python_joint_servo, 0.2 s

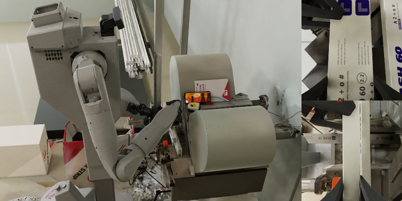R joints -11 -27 37 113 37 -45 82, 414 -2 144, 0 45 -89, 100 -1 0, 21. L joints -20 41 -32 -109 -67 4 -19, 406 94 122, 81 -59 -2, -2 1 -100, 56. Camera 68 -1468 1340, 13 82 -56, 99 -15 0
right.servo_j([-0.198, -0.466, 0.653, 1.966, 0.650, -0.782, 1.440])
right.gripper.move(0.021)
left.servo_j([-0.350, 0.710, -0.554, -1.903, -1.175, 0.072, -0.336])
left.gripper.move(0.056)

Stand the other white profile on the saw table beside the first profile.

right.servo_j([-0.197, -0.466, 0.656, 1.965, 0.646, -0.779, 1.439])
right.gripper.move(0.000)
left.servo_j([-0.355, 0.712, -0.555, -1.908, -1.177, 0.074, -0.351])
left.gripper.move(0.080)
